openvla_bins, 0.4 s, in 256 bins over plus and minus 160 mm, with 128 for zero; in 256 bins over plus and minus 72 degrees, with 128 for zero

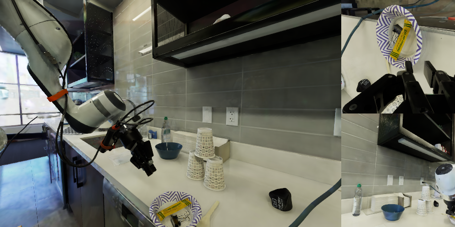R -70 200 485, 58 73 -35, -51 67 54, 19. Camera 346, 0 -100 -8

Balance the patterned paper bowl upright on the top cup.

138 147 119 128 127 129 59
